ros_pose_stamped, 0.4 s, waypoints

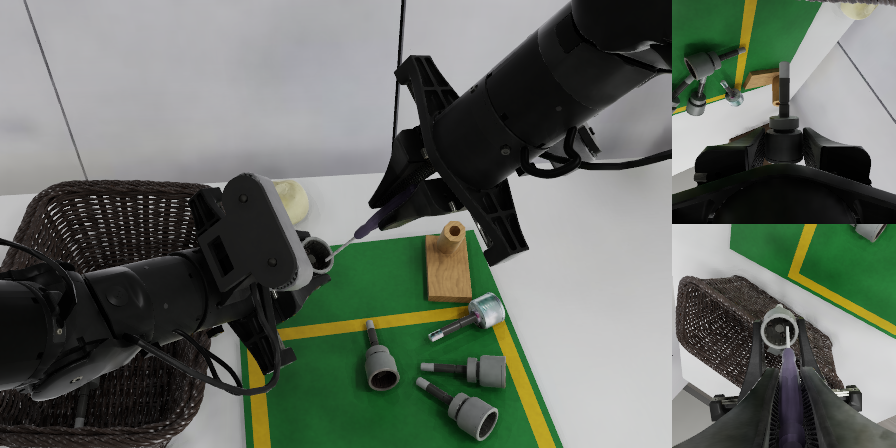R 351 -100 245, 27 50 -82, -85 -28 -45, 10. L 382 -34 162, 54 -70 -46, 82 32 48, 32. Camera 5 -9 583, 70 -10 -71, -14 -99 0
right_pose: {position: {x: 0.3509, y: -0.0997, z: 0.2454}, orientation: {x: -0.798, y: 0.524, z: 0.024, w: 0.296}}
right_gripper: {position: 0.0103}
left_pose: {position: {x: 0.3815, y: -0.0341, z: 0.1617}, orientation: {x: 0.577, y: 0.632, z: -0.089, w: 0.510}}
left_gripper: {position: 0.0323}

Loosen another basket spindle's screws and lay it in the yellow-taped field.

right_pose: {position: {x: 0.3511, y: -0.0999, z: 0.2432}, orientation: {x: -0.796, y: 0.525, z: 0.026, w: 0.302}}
right_gripper: {position: 0.0000}
left_pose: {position: {x: 0.3815, y: -0.0341, z: 0.1616}, orientation: {x: 0.577, y: 0.632, z: -0.089, w: 0.509}}
left_gripper: {position: 0.0000}
